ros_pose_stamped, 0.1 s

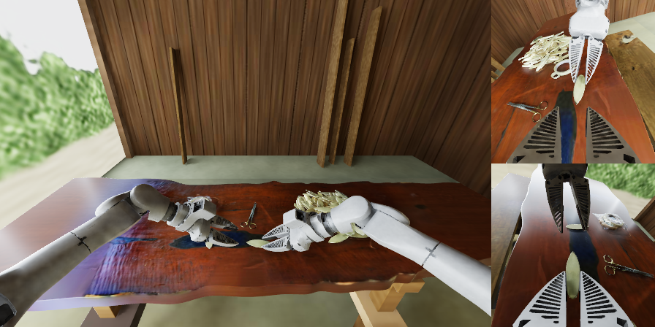R 541 -50 56, 28 69 -66, 95 -12 27, 23. L 547 66 84, 23 -73 -64, -96 -7 -27, 46. Base. Camera 40 23 638, 89 0 -46, 0 -100 0
right_pose: {position: {x: 0.5408, y: -0.0502, z: 0.0558}, orientation: {x: -0.648, y: -0.642, z: -0.376, w: 0.163}}
right_gripper: {position: 0.0234}
left_pose: {position: {x: 0.5467, y: 0.0655, z: 0.0837}, orientation: {x: 0.624, y: -0.657, z: 0.380, w: 0.185}}
left_gripper: {position: 0.0464}
base: {forward: 0.0000, left: 0.0000, turn_left: 0.000}

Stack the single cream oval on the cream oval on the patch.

right_pose: {position: {x: 0.5524, y: -0.0309, z: 0.0671}, orientation: {x: -0.611, y: -0.677, z: -0.370, w: 0.174}}
right_gripper: {position: 0.0179}
left_pose: {position: {x: 0.5506, y: 0.0446, z: 0.0864}, orientation: {x: 0.601, y: -0.676, z: 0.382, w: 0.189}}
left_gripper: {position: 0.0463}
base: {forward: -0.0002, left: -0.0002, turn_left: 0.001}
